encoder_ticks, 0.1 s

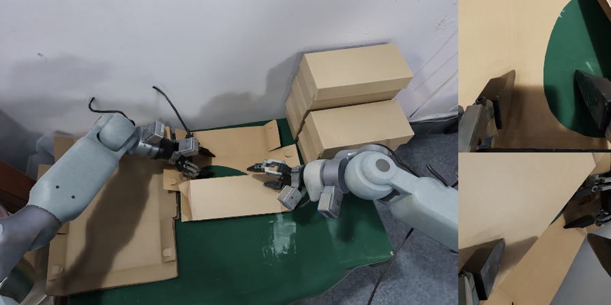R joints -40 35 -14 119 -36 12 -44, 419 -40 71, 37 64 -67, 34 58 74, 80. L joints 2 -47 51 -65 -36 -6 65, 503 73 10, -10 -77 -63, -99 14 -1, 56. Camera 137 94 809, 44 -9 -89, -16 -99 1
1591,2448,1886,3402,1634,2187,1550,80,2071,1509,2629,1305,1634,1985,2788,56

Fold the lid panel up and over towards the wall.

1591,2452,1882,3393,1628,2190,1551,80,2073,1509,2632,1306,1637,1988,2784,55
